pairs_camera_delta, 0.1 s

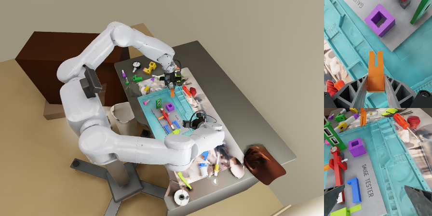R 166 76 1202, -32 -19 93, 95 -3 32, 81. L 70 -126 1335, 19 71 67, -95 -5 31, 22. Camera 1118, 0 -57 -82

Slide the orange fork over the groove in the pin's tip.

R: position x=+0 y=+0 z=+0 grip=+1 | L: position x=+7 y=+10 z=-19 rotation rx=+7.0 ry=+5.9 rz=+3.2 grip=-15
